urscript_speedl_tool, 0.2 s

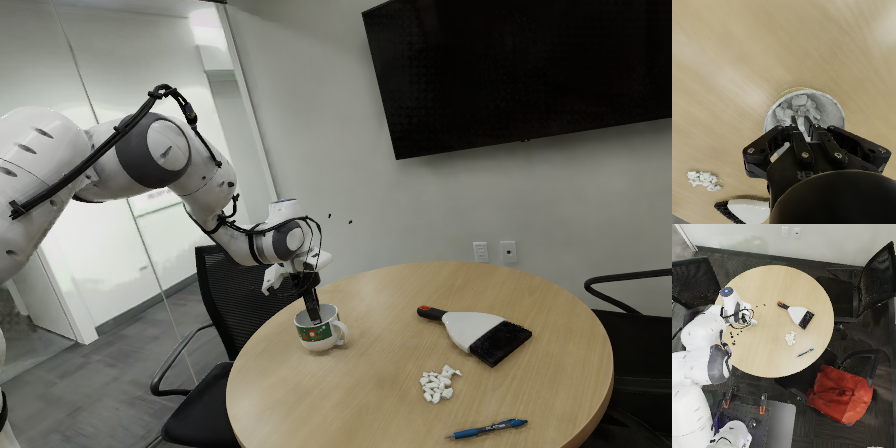R -165 497 932, 1 100 1, -10 0 99, 19. Camera 560, -6 25 97, 97 23 0

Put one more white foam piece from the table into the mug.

speedl(in_tool([-0.004, -0.003, -0.123, 0.00, 0.00, 0.00]), a=5)
rq_move(198)
